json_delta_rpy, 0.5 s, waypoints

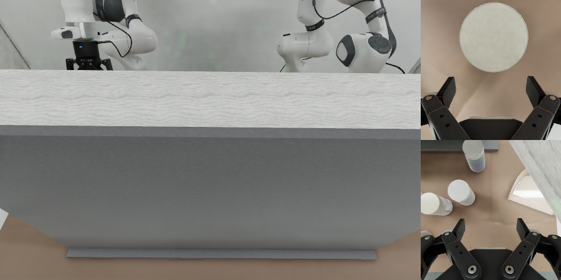R 374 -447 274, 47 0 -88, 0 -100 1, 87. L 374 474 124, 0 0 -100, -83 -56 0, 88. Camera 1055 -30 879, -60 0 -80, -1 100 1

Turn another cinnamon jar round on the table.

{"right": {"position": {"x": -0.1, "y": -0.1, "z": 0.0}, "grip": 1.00}, "left": {"position": {"x": 24.6, "y": -41.0, "z": -38.1}, "rotation": {"roll": 0.2, "pitch": 0.1, "yaw": 0.2}}}
